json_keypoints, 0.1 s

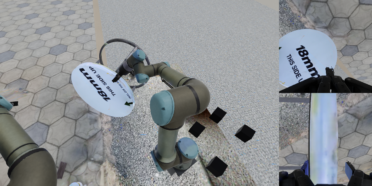R 666 -142 570, 45 43 -78, -59 80 10, 71. L 644 440 716, 46 -55 -70, 77 64 0, 1. Camera -69 118 1321, 53 -34 -77, -54 -84 0
{"right": {"points": [611.8, -192.7, 664.3, 693.0, -178.2, 565.9, 639.1, -104.9, 574.6]}, "left": {"points": [588.6, 505.2, 800.2, 651.6, 446.3, 716.2, 635.7, 432.9, 716.2]}}

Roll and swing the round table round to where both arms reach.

{"right": {"points": [617.8, -188.9, 666.8, 698.6, -174.0, 568.3, 645.1, -101.4, 577.1]}, "left": {"points": [588.8, 505.2, 800.2, 651.7, 446.2, 716.1, 636.1, 433.1, 716.2]}}
